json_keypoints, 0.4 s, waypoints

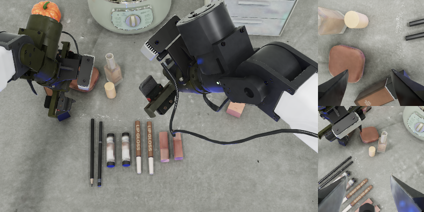R 327 -8 248, 44 54 -72, 77 -64 0, 56. L 414 188 76, 28 -15 -95, -94 16 -30, 56. Camera 21 -10 703, 48 0 -88, -1 -100 0
{"right": {"points": [274.1, -72.2, 333.8, 298.1, 16.6, 247.8, 356.5, -31.6, 247.8]}, "left": {"points": [380.5, 206.7, 190.1, 378.4, 194.6, 64.8, 450.1, 182.2, 88.1]}}

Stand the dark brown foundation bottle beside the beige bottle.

{"right": {"points": [274.2, -72.2, 333.8, 297.9, 16.9, 247.8, 357.2, -31.9, 247.9]}, "left": {"points": [390.4, 216.4, 196.6, 383.2, 235.6, 72.2, 443.6, 188.8, 85.6]}}
